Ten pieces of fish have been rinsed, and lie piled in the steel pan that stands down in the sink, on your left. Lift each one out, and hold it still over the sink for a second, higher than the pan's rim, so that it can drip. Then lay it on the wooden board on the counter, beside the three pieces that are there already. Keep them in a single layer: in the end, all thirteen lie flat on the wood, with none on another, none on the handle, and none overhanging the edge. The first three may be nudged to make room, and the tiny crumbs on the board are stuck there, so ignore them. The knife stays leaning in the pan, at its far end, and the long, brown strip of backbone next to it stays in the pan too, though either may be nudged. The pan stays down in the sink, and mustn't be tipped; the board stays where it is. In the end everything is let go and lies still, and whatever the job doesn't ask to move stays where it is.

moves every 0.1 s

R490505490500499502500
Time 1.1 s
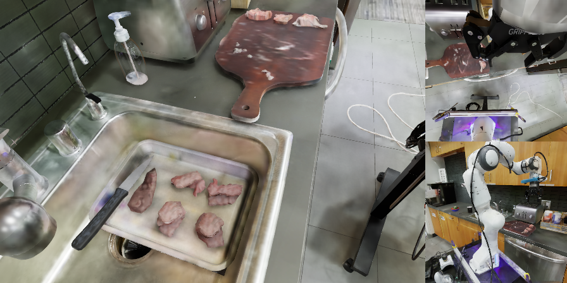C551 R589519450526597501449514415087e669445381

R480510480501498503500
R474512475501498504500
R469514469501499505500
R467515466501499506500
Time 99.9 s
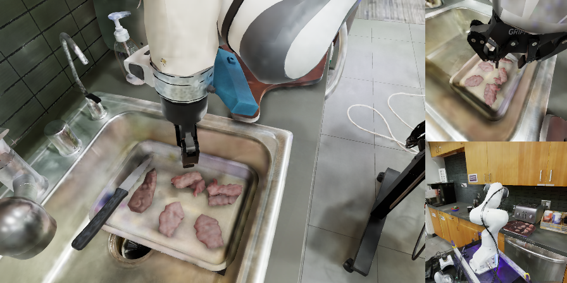C551 R480608330487599500522503403057e589495372

R495514494500497498500
R497511494500497498500
R498509494500497498500
R498508495500497497500
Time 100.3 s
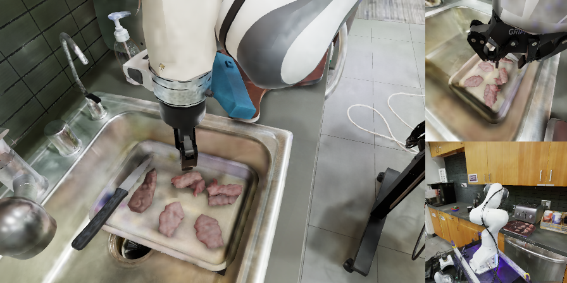C551 R480609330487599500523503403057e588497372

R499508496500498497500
R499507496
R499506496
R500503496
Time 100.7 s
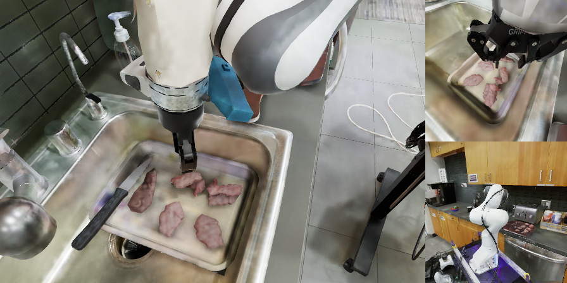C551 R479611329489599501525504403057e587500371

R500501497
R501499498
R501498499
R502498499
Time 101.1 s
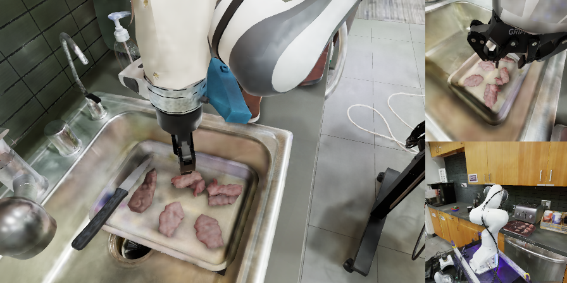C551 R479612329489599501525503403057e587501371

R502499500
R502499500
R502499501
R502499501
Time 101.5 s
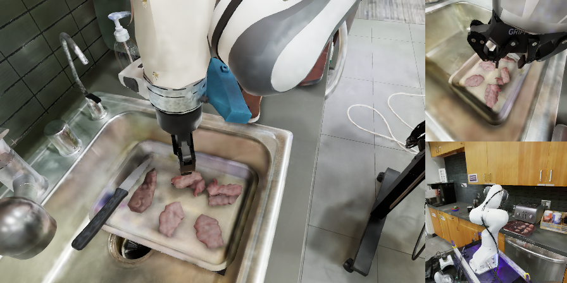C551 R479612328490599500524503403057e587501371

R502499501
R502499501
R500514502
R499529502
R498531502
R495540502
R489544501
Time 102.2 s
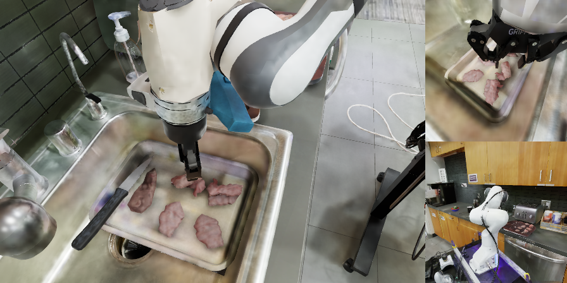C551 R481619329493600500524502403057e586505371

R486543500500499503500
R484541499500499504500
R484531498500499504500
R485522497501499505500
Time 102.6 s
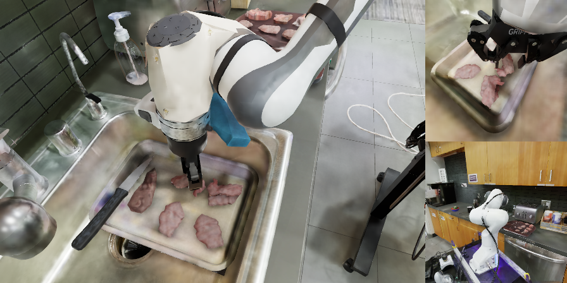C551 R481630329493600499525501403057e584513370

R486512497501500505500
R487506498501500504500
R488503499501500504500
R489503499501500504500
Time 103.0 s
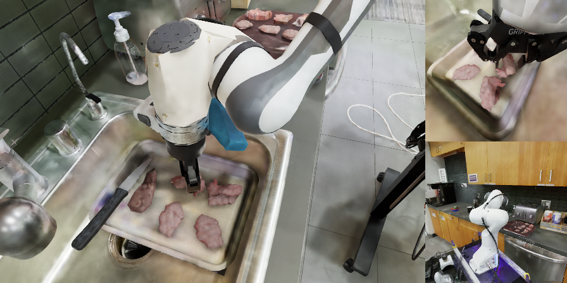C551 R479631329492600499525501403057e584515370

R491504500501500503500
R492505500501500503500
R493505499501500503460
R494504499501500503460
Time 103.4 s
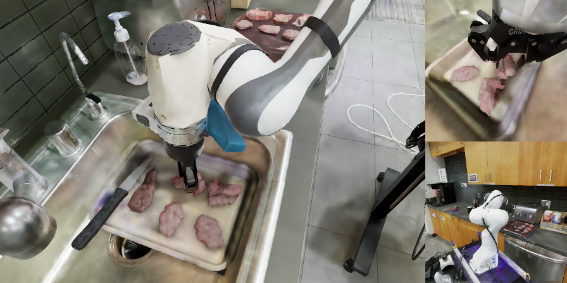C551 R478632329491600499525502403049e584516369

R496502500501500502460
R498500501501500501460
R499499502501500500466
R501501503501500500474
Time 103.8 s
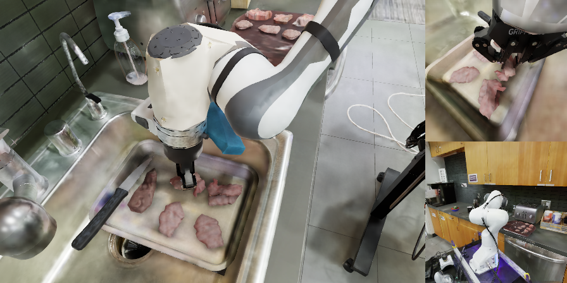C551 R477632328489599499525502403027e584517369

R501501502501500500474
R501500502501500500474
hold
hold
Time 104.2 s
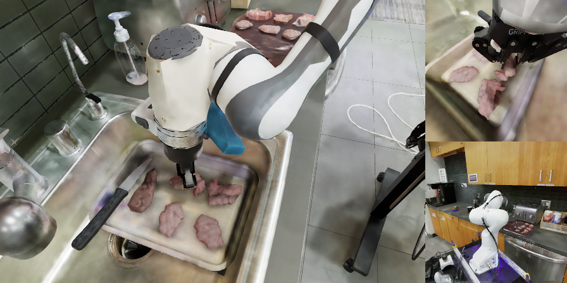C551 R477632328489599500526503403027e584517369

hold
hold
R502489501
R502478500
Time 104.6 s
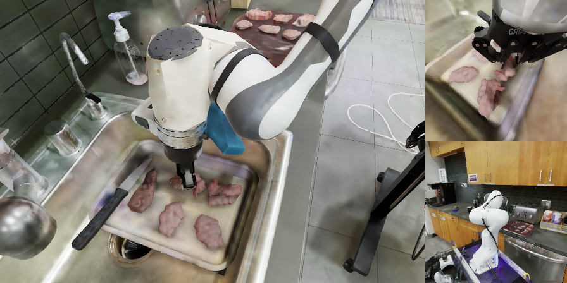C551 R477632329489599500525503403027e584516369

R503460501500502499490
R505443501500503499490
R513431504500506498490
R522425506500508497490
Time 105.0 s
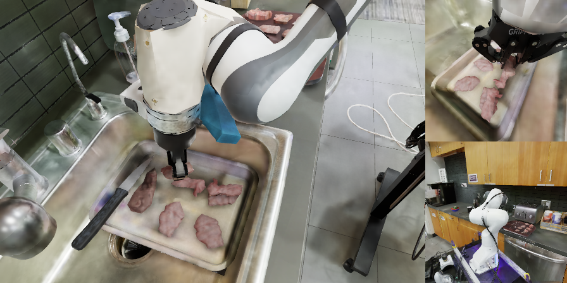C551 R474620329486599501521504402027e585509369

R532425510499509496490
R540428513499510496490
R544435514498510495490
R546441513498509495490
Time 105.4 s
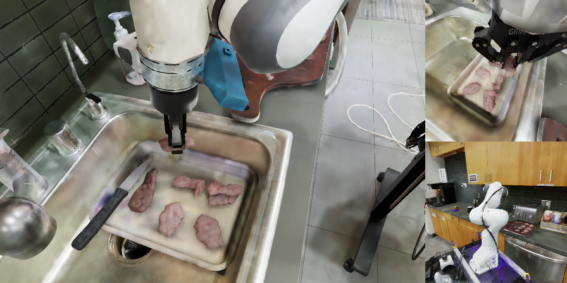C551 R477600332485599503512505401027e590494371

R541459509497506495490
R534475504497504495490
R527488500497502495490
R522495498497501496490
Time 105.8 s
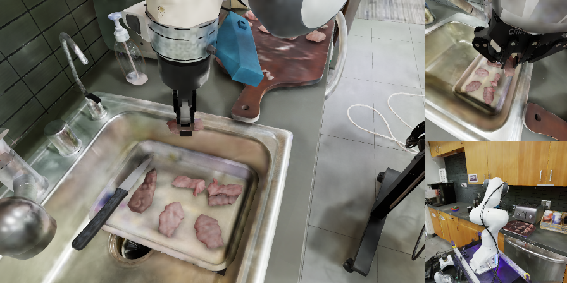C551 R482593335487599504508505400027e594485373

R518496497497501496490
R515494496497501497490
R512492497497500498490
R508493498
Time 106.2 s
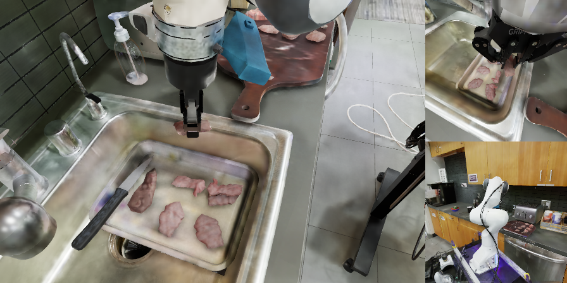C551 R486593334489599502507503400027e595483374

R505495500
R502499500
R500501500
R498502500
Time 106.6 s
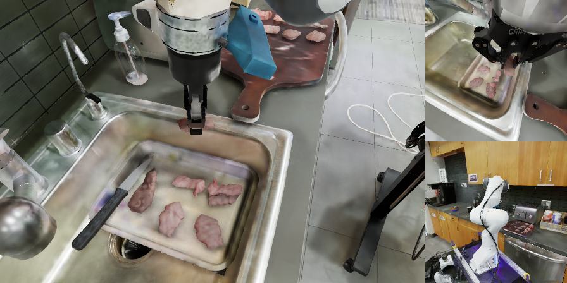C551 R487592334490599502507502400026e596481375

R497502500
R497502500
R497502499
R497502499
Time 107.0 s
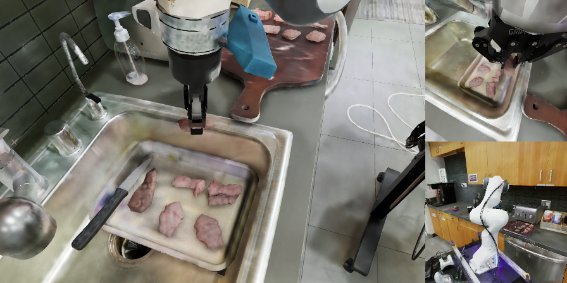C551 R487592334490599502508502400026e596481375

R497501499
R497501499
R497501499
R497501499
R497501499
R497501499
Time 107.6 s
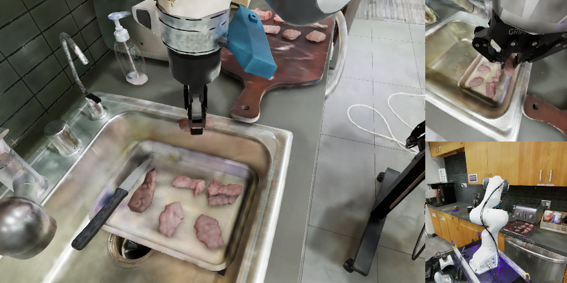C551 R487592334490599502508502400026e596481375

R497501499
R497501499
R498501499
hold
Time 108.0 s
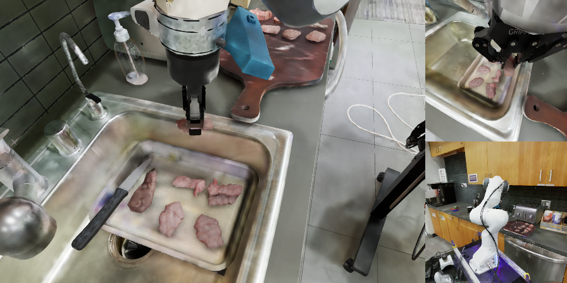C551 R487592334489599501508502400026e596482375

hold
hold
hold
R509498512500503500490
R517497525500506500490
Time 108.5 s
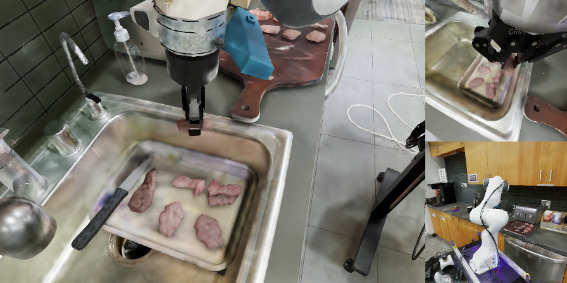C551 R487592334490599501507502400026e596481375

R522497532499508500490
R528494542499510501490
R534491546500511501490
R538488548500512501490
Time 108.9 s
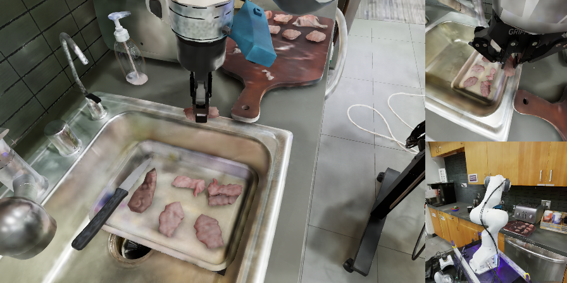C551 R490593344490599500501500400026e598477379

R535488537500510501490
R536488537500511501490
R538489538500511501490
R540490543500512501490
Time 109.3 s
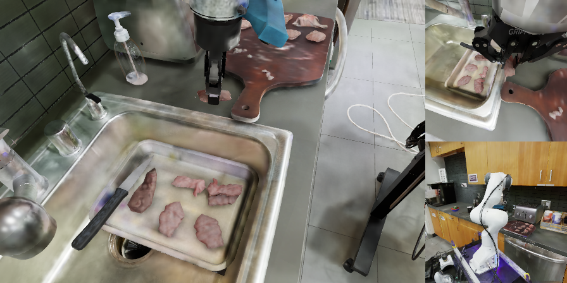C551 R496591354490599500493499400026e604471383

R534491536500510501490
R535490537500511502490
R536490538499511502490
R539490542499512502490
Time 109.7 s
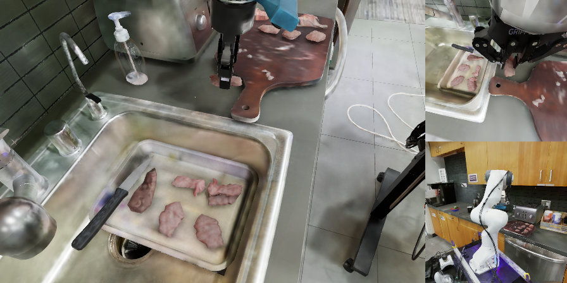C551 R502590364489599500485498401026e609466386

R535491535500510501490
R535490536500510501490
R536490536500511501490
R538490540499512502490
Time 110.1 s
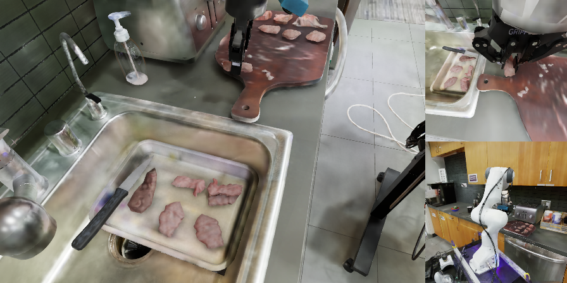C551 R509589375489599499476497403026e614462389

R533491534500510502490
R535490536500510502490
R536490536500510501490
R539490540499511501490
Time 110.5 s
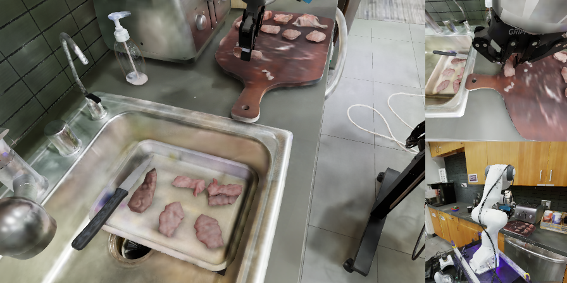C551 R515588385489599500467496406026e619458391

R533491533500509501490
R534491534500508502490
R535491535500508502490
R538491539499509502490
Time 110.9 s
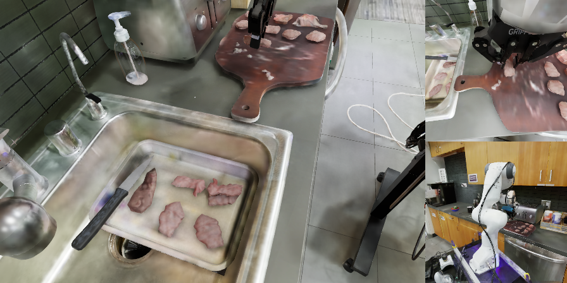C551 R521587395488599499459495409026e624455392

R533492533500508502490
R532500532500508502490
R530507529500508501490
R530513527499508501490
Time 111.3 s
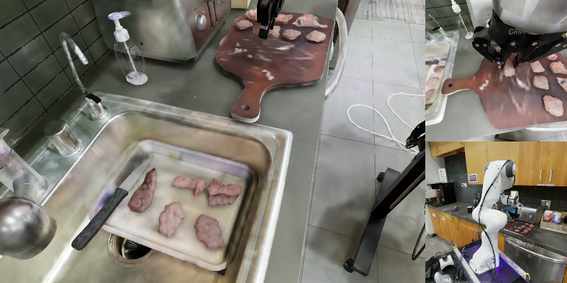C551 R527588404487599500452494412026e628454394

R524509520500506501490
R519512514500504501490
R514513508
R511515505
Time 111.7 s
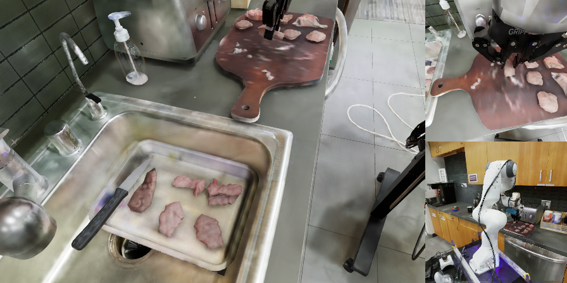C551 R531592408487599500449493414026e627454395

R510516505
R509515506
R508514506
R507513506
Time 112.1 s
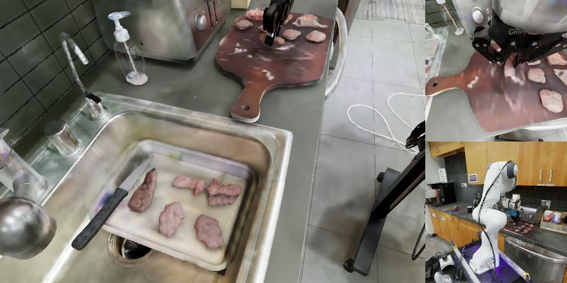C551 R531596409487599499448493415026e625455396

R507512505
R507511505
R507509505
R507506505
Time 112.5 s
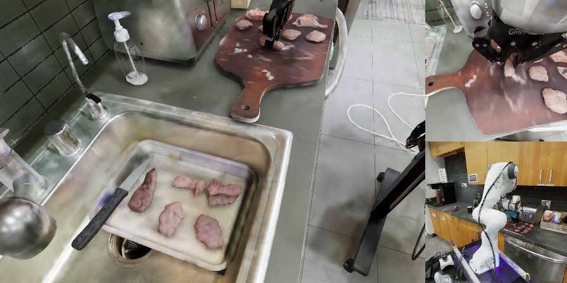C551 R531599409487599499448492415026e623456397

R506503504
R506501504
R506500504
R506500504
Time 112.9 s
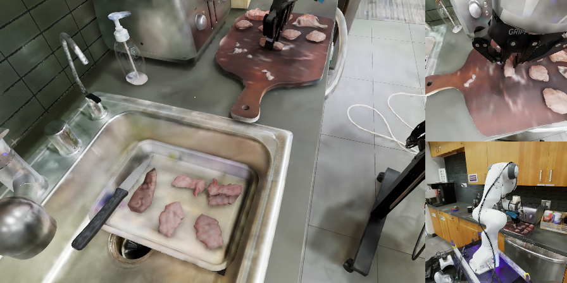C551 R531599409487599499448492415026e623456397

R506500503
R505499502
R503498501
R502497501
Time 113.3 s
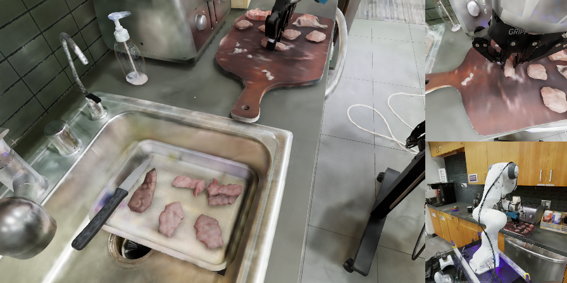C551 R533600410487599500449493415026e623456397

R501496500
R501497500
R501497500
hold
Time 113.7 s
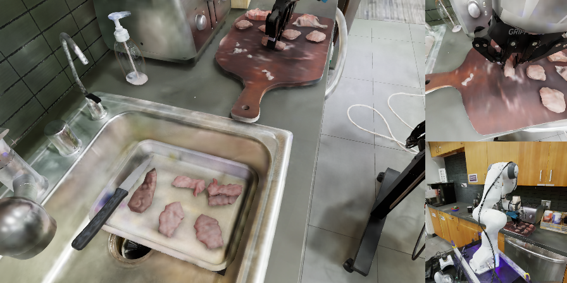C551 R533599410486599500449493414026e624456397

hold
hold
hold
hold
R500501499500501500516
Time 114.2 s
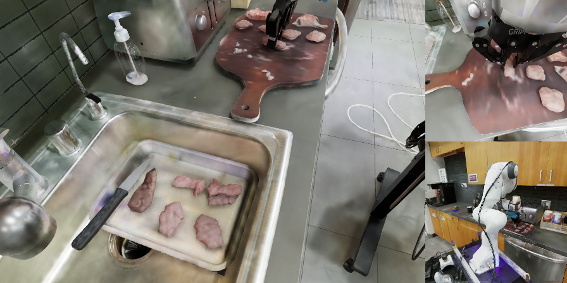C551 R533599410486599500449493414026e624456397

R500501499500501500516
R500501499500500500516
R500501499500500500509
hold
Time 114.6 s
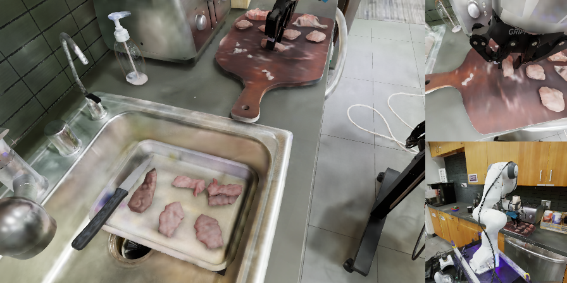C551 R533599410486599500448493415042e625456397

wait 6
R499485499
R498469498
R492457484500498498500
R488449470499496496500
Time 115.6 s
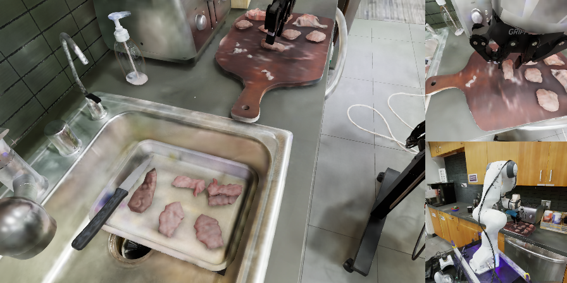C551 R532593409487599501449494414042e627454395

R483461458499495495520
R480477452499495495520
R479493452499495495517
R478503454499495495508
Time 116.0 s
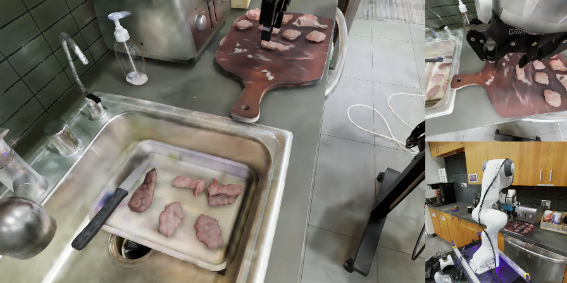C551 R528584395490599500454495411062e630452391

R476508455499495494500
R474510456499495494500
R472511455499495494500
R471511455499495494500
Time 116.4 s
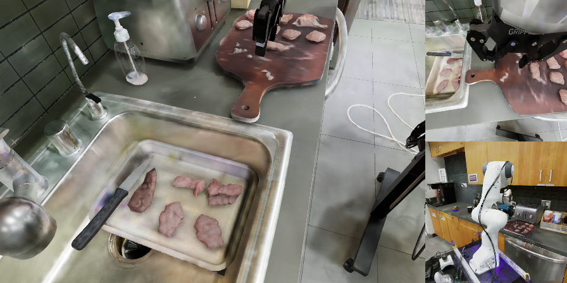C551 R523585382494600499458497409062e625455389

R471510454499495494500
R471510454499495494500
R471510453499495494500
R471510454499495494500
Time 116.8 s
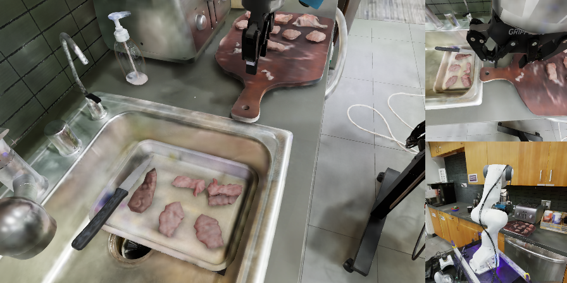C551 R517586369498600499463498407062e618459387

R471511453499495494500
R471511453499495494500
R471511453500495495500
R471512452500495495500
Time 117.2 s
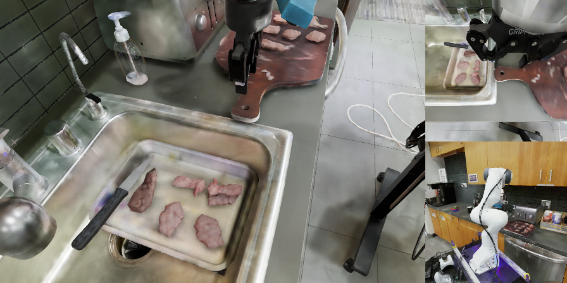C551 R511587356501600499468500405062e611464384

R471513451500495494500
R472514451499495494500
R472520453499495494500
R472525454499495494500
